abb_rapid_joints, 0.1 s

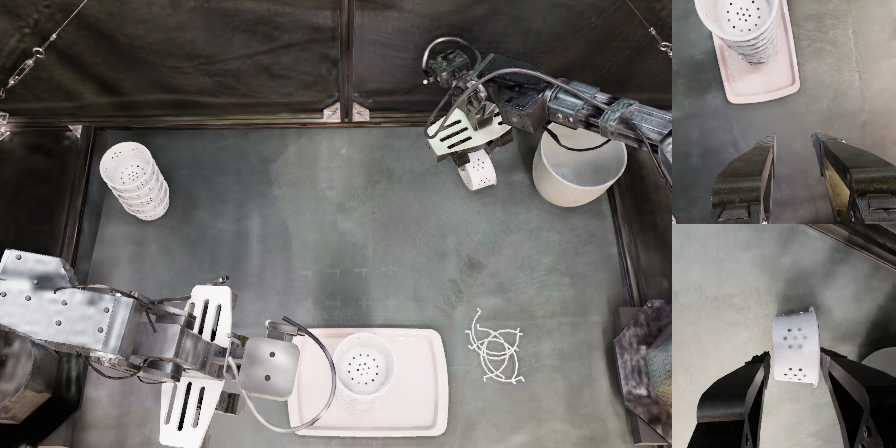R joints -46 21 6 -7 64 24, 324 -193 63, 4 -10 -99, 39 -91 11, 36. L joints -8 -13 18 1 65 -2, -47 117 238, -5 -34 -94, -99 14 1, 28. Camera -172 11 955, 40 1 -92, 0 -100 -1
T_ROB_R: MoveAbsJ [-46.0,21.5,5.8,-6.8,64.3,24.5], vmax, fine, tool0;
T_ROB_R: g_MoveTo 36.0;
T_ROB_L: MoveAbsJ [-8.5,-13.4,18.2,1.1,64.8,-2.2], vmax, fine, tool0;
T_ROB_L: g_MoveTo 28.1;

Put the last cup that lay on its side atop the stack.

T_ROB_R: MoveAbsJ [-45.2,20.4,4.4,-6.6,67.8,25.3], vmax, fine, tool0;
T_ROB_R: g_MoveTo 0.0;
